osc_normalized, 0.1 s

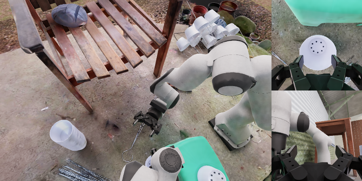R 162 47 242, -41 77 50, 88 47 0, 85. L -1 49 141, 0 1 -100, -99 13 0, 62. Camera 18 156 969, 42 -22 -88, -45 -89 0

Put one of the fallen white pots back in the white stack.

[0.000, 0.000, 0.000, 0.000, 0.000, 0.000, -1.00, 0.001, 0.001, -0.027, 0.000, 0.000, 0.000, -0.45]
